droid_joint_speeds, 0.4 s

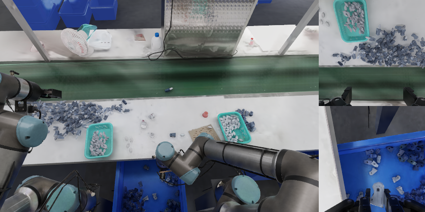R joints 137 -93 140 -136 -90 -33, 141 -44 48, 0 0 -100, -98 18 0, 25. L joints 72 -125 111 -104 -82 -15, 381 440 428, 48 -1 -88, 2 100 -1, 87. Camera -93 -2 1047, 54 -4 -84, -5 -100 1

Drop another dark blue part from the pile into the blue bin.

[0.00, -0.03, -0.01, 0.04, 0.00, 0.00, 0.39, 0.00, 0.00, 0.00, 0.00, 0.00, 0.00, 0.00]
